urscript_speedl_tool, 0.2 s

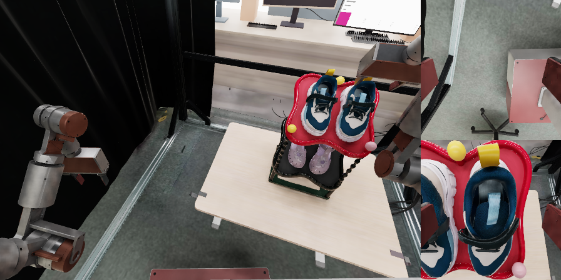R 489 313 534, 24 78 58, 93 -2 -35, 84. L -429 632 401, -2 100 -3, 100 2 -1, 84. Base. Camera 830, 0 72 69, 100 0 0

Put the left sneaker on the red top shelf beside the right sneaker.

speedl(in_tool([0.002, 0.000, -0.007, 0.00, 0.00, 0.00]), a=5) # right
rq_move(0) # right
speedl(in_tool([0.000, 0.000, 0.000, 0.00, 0.00, 0.00]), a=5) # left
rq_move(0) # left
set_base([0.000, 0.000, 0.00])
